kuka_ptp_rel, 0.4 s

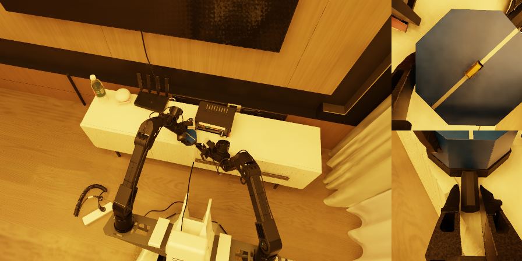R joints 35 138 -85 -47 21 -27, 449 80 11, 43 83 -36, 89 -47 0, 16. L joints -12 123 -108 30 -25 60, 486 151 34, 17 -56 -81, -96 -29 0, 89. Camera -202 -51 1320, 49 12 -86, 24 -97 1

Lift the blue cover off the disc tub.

R: PTP_REL {A1 -0.05, A2 -0.05, A3 0.06, A4 0.29, A5 0.10, A6 0.18}
R: GRIP(0.0)
L: PTP_REL {A1 -0.61, A2 -0.60, A3 -0.19, A4 0.59, A5 0.46, A6 -0.52}
L: GRIP(48.1)
